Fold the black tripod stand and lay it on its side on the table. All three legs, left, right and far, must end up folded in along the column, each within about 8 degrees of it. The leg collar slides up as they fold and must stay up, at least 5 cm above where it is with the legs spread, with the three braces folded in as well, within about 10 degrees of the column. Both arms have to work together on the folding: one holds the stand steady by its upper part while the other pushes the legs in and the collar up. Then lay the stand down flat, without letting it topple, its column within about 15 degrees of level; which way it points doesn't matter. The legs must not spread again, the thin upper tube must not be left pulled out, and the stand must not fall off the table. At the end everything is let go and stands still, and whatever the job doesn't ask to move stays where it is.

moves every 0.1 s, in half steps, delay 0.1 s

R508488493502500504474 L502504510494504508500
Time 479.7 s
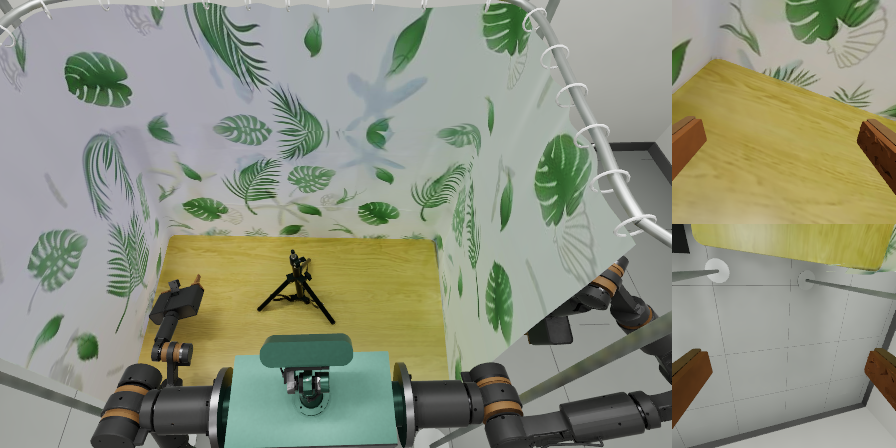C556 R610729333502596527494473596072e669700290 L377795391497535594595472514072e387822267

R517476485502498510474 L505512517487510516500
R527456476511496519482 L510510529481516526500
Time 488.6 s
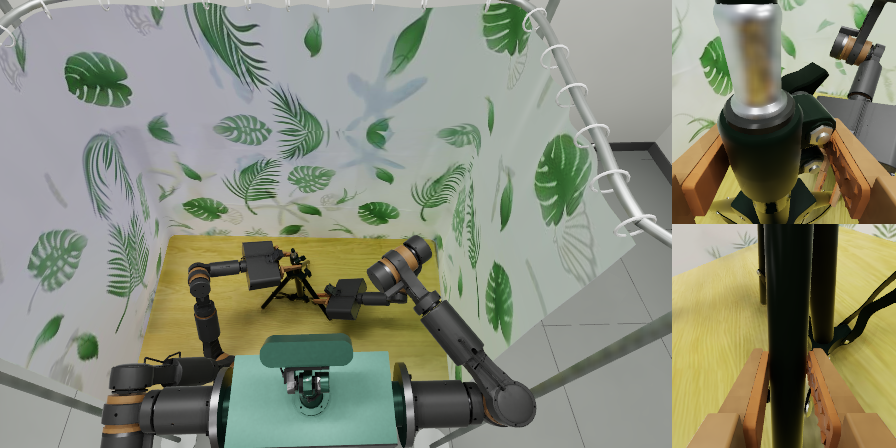C556 R482805380411542519530521593016e542699357 L471763390593526528528501404038e412807326

R479476516517496504500
R478478518519496505500e506498502
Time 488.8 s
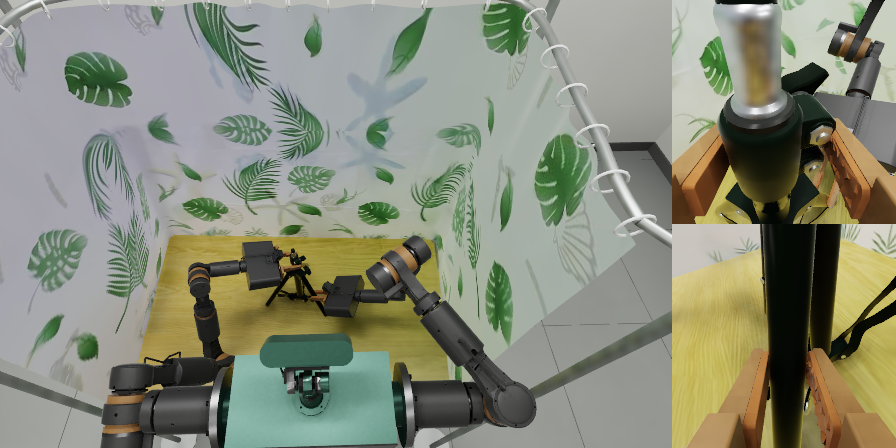C556 R480803381411540520529517594016e541698357 L471763390592526528528501404038e411807326

R475484518519496505500e506502505
R474486520520496504500
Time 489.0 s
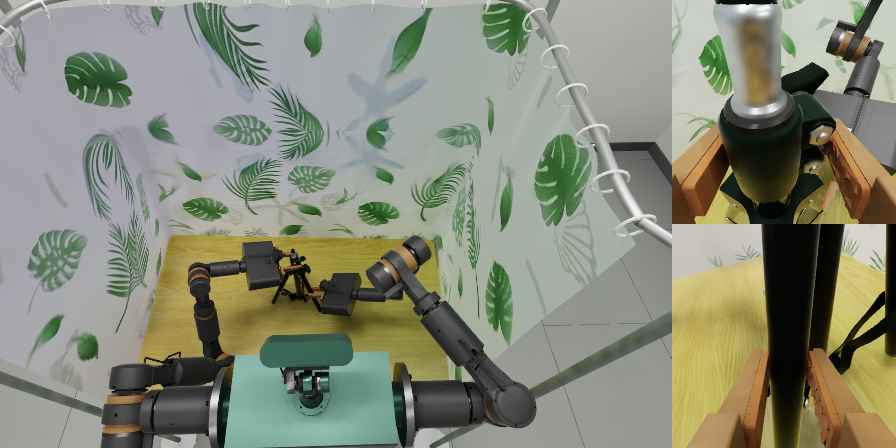C556 R477801383409536522527511596016e541699357 L471763390592527527528502404038e411807326

R478490518517496501500
R480494515516498503500
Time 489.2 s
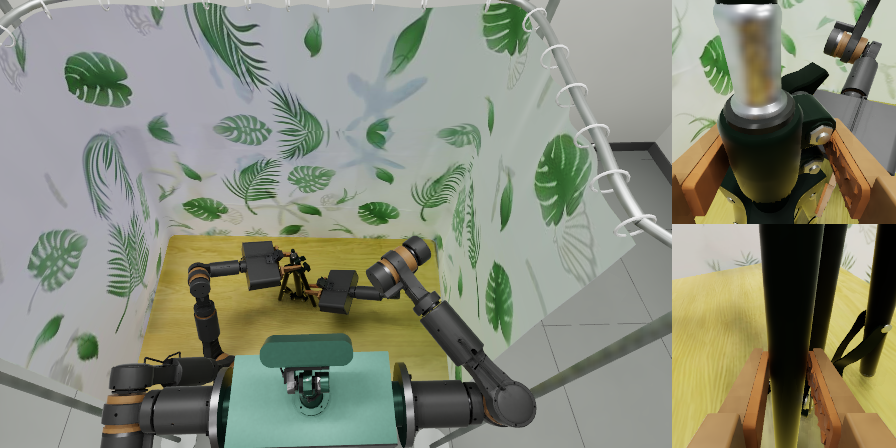C556 R474800385409534523526506596016e541700357 L471764390592527528528501404038e411807326

R486496511513498503500
R488500508509498502500
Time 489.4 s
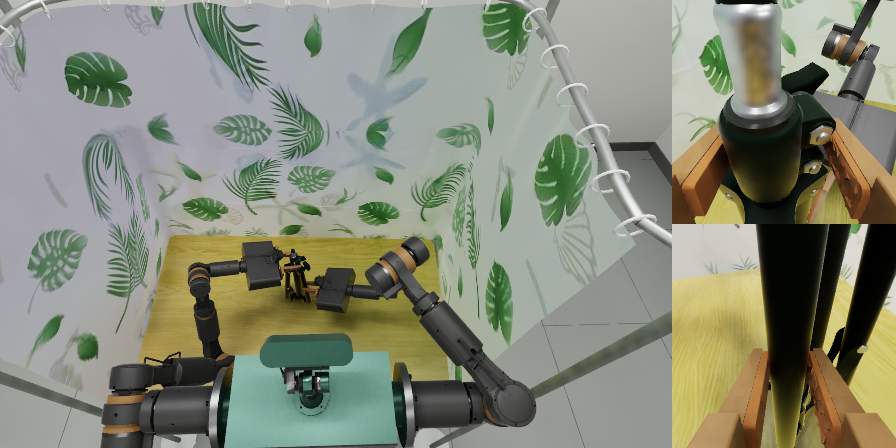C556 R472799386408532524526502597016e541701357 L471764390592527527528501404038e411807326

R493500505
hold
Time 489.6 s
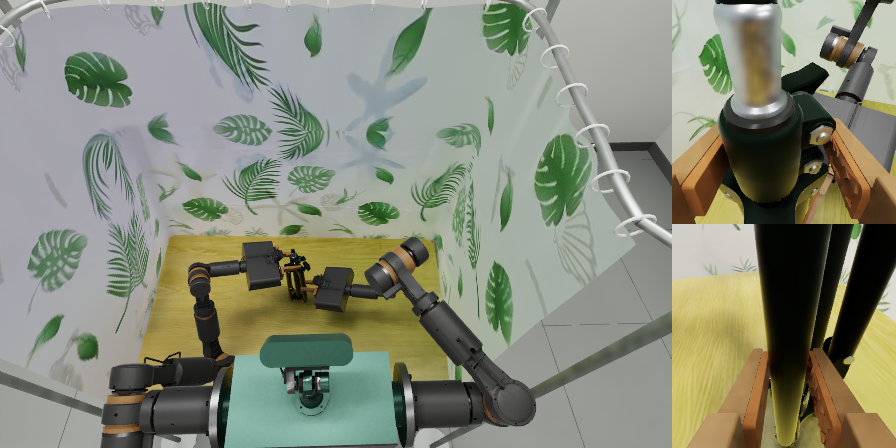C556 R472799387408531524526500597016e541701357 L471764390592527527528501404038e411807326

hold
hold
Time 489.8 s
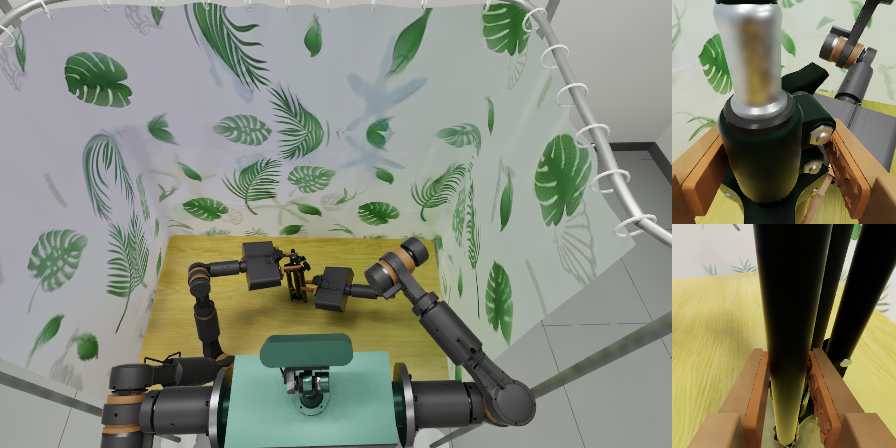C556 R472799387408531524526500597016e541701357 L471764390592527527528501404038e411807326

R500500500503500500516
R500500500503500500516
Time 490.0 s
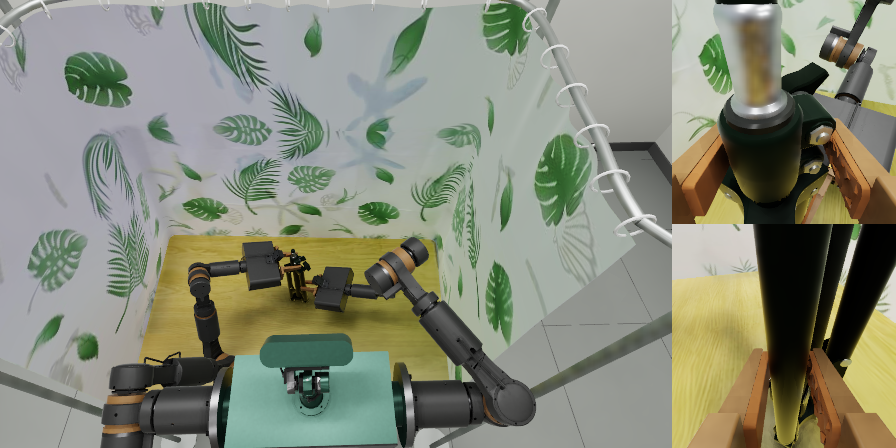C556 R471799387408531525525499597022e541701357 L471764390592527527528500404038e411807326

R500500500500500500510
hold
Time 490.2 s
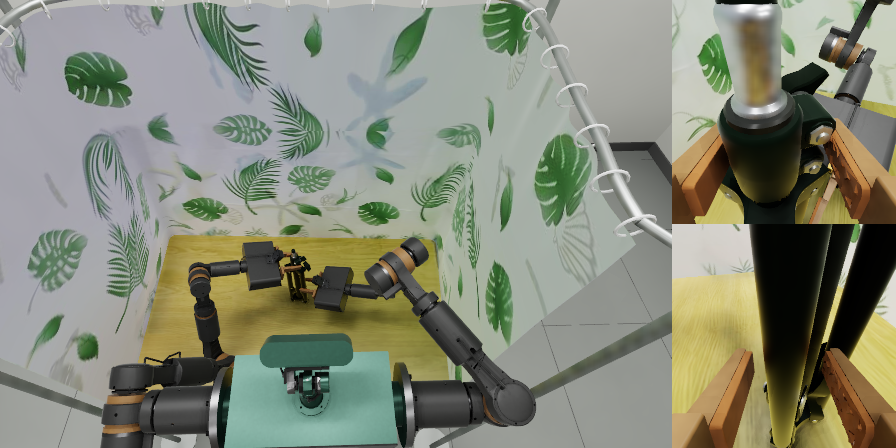C556 R471799387408530525526499597032e541701357 L471764390592527527528500404038e411807326

hold
hold
R517494495500500500540
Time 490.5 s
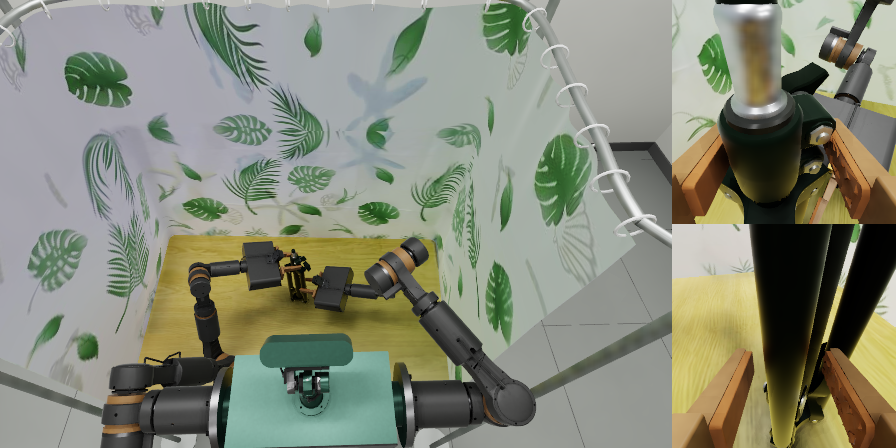C556 R471799387408530525526499597032e541701357 L471764390592527527528500404038e411807326

R532490490500500500540
R551482485500500497531
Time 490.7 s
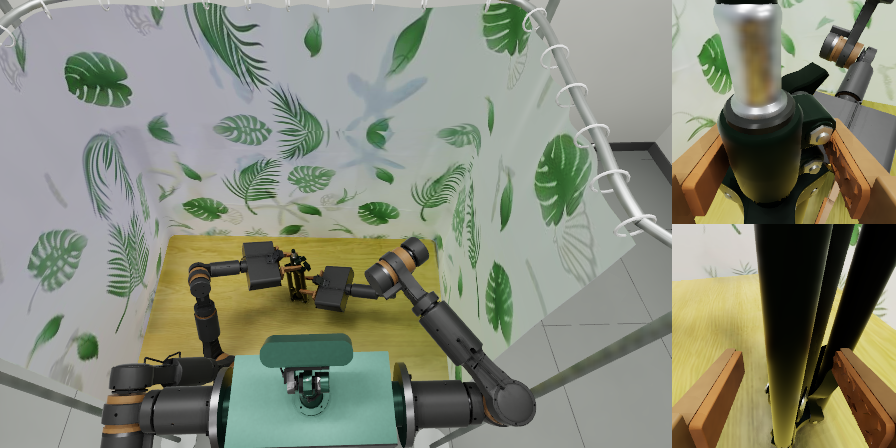C556 R473798387408530525526499597047e541700357 L471764390592527527528500404038e411807326

R566472482500500497520
R570464480498502496508e541452500 L499492502493496502490
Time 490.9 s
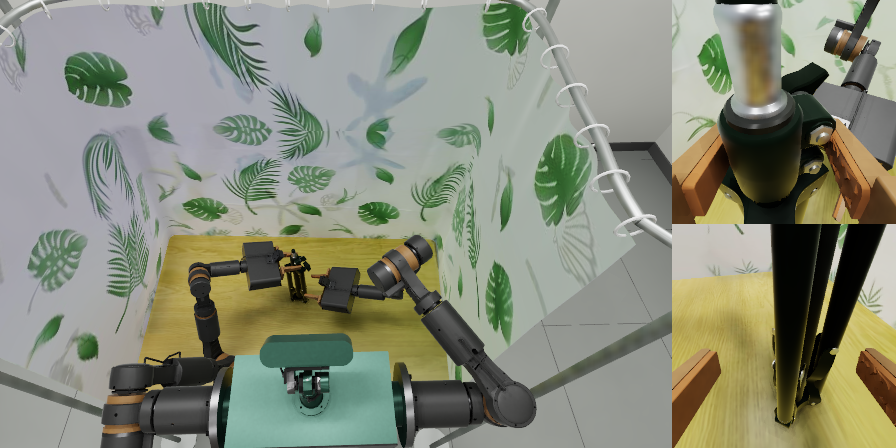C556 R481794384408531524525499597072e544696357 L471764390592527527528500404038e412807326

R567462477498502493500e543446494 L499482504485494503490
R549466481 L501480506477492507490
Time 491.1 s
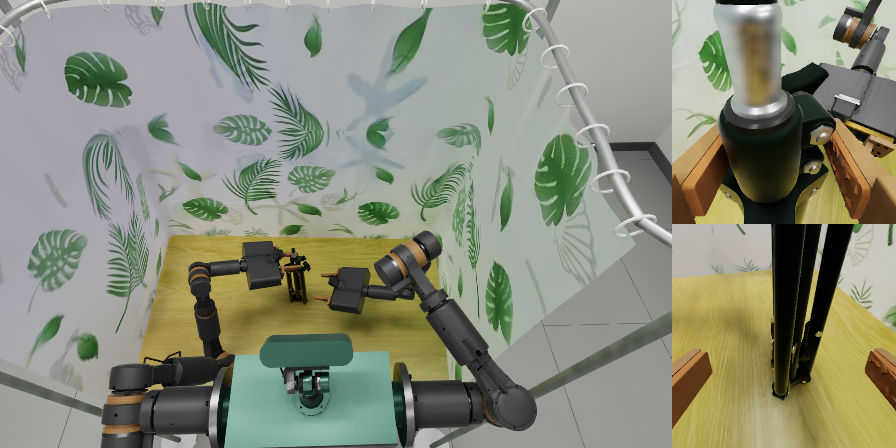C556 R486792383409533525526499597072e547692357 L471763390592529528530497405038e412806328

R534472486500500497500 L499482507471490510490
R516486493 L500492510464488512490
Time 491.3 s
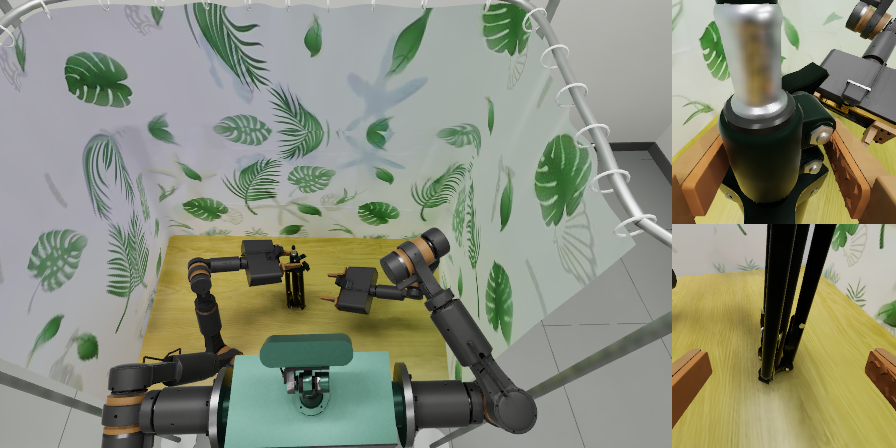C556 R492788380409535524526499597072e550687355 L471761391589537527534485407038e414802333

R506496499 L500504510460486514490
R500500500 L500514510460484514490
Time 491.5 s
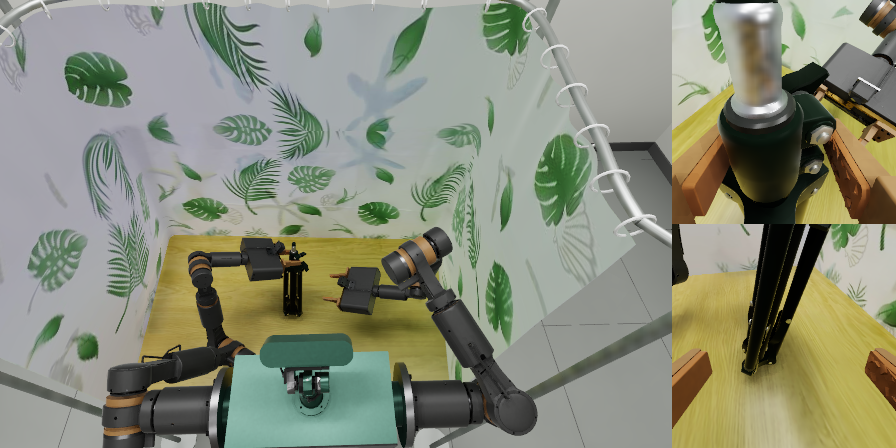C556 R492787380409535524525498597072e550686354 L471762392586543526539476411038e415799336

L500524510460484514490
L501534508459486513490
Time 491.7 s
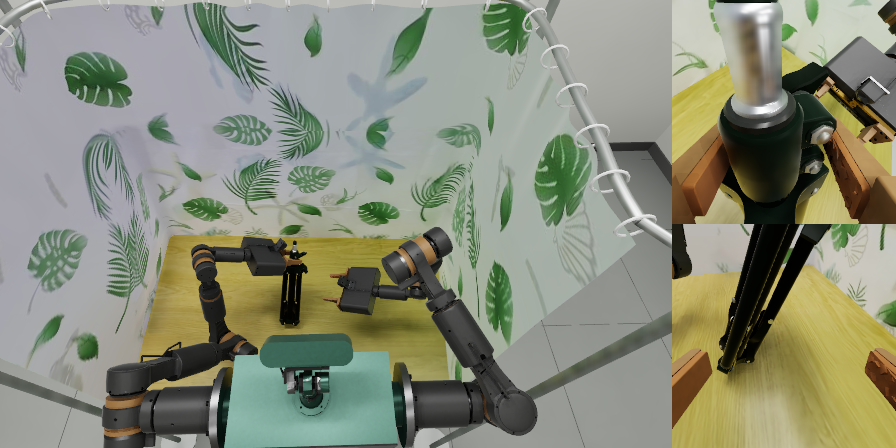C556 R492787380409535524525498597072e550686355 L471765393581554523547463420038e417795340

L500542510459486513490
L500552510459484513490
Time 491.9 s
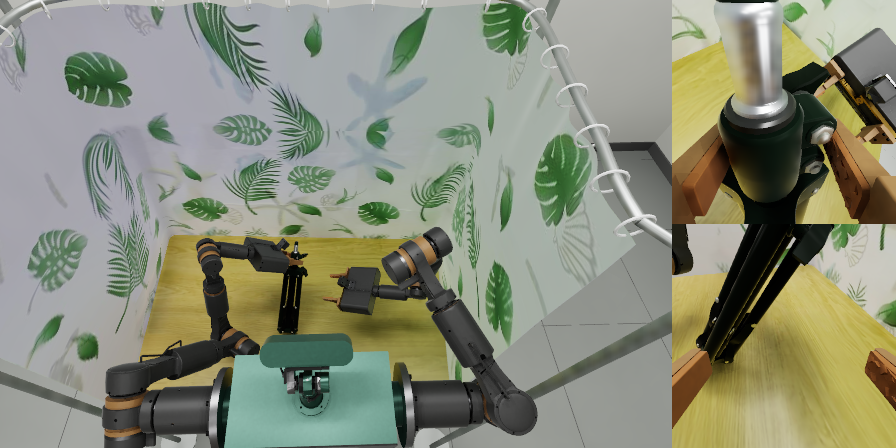C556 R492787380409535524525498597072e550686355 L471770394577561518553454429038e419793341

L500558510459484513490
L501566508457486514490
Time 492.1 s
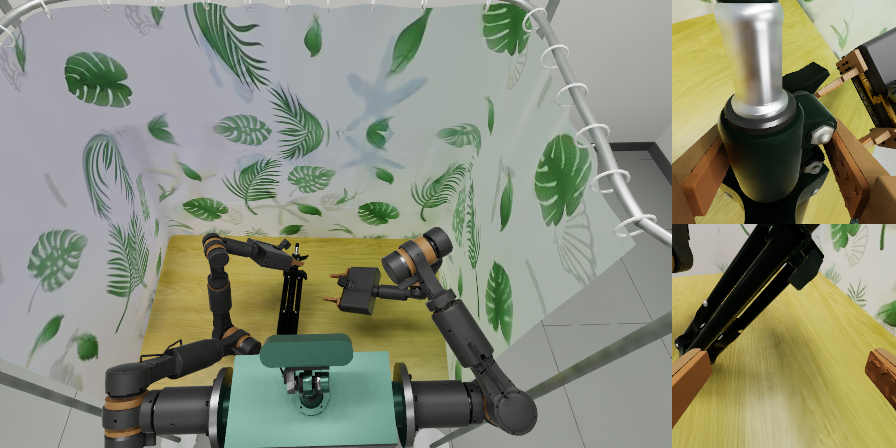C556 R492787380409535524525498597072e550686355 L471774395574566514558448437038e420792342

L499572507457486514490
L498578509457484514490
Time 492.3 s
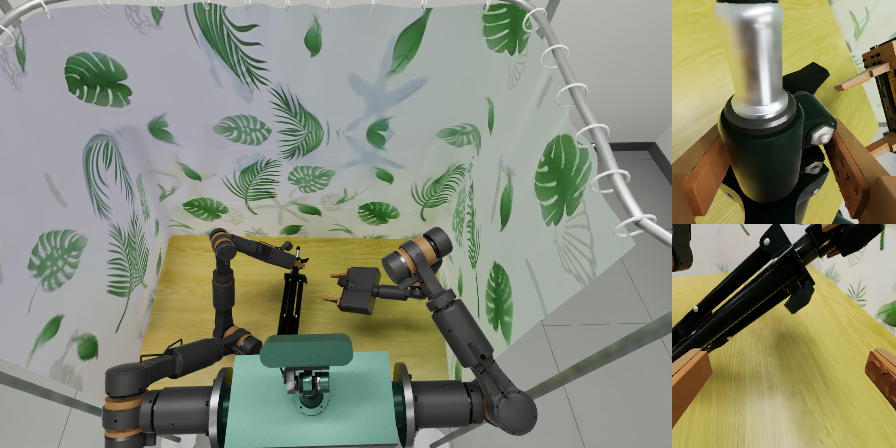C556 R492787380409535524525498597072e550686355 L471784396569572505565441452038e420791342

L498584509457484514490
L499590507457484514490
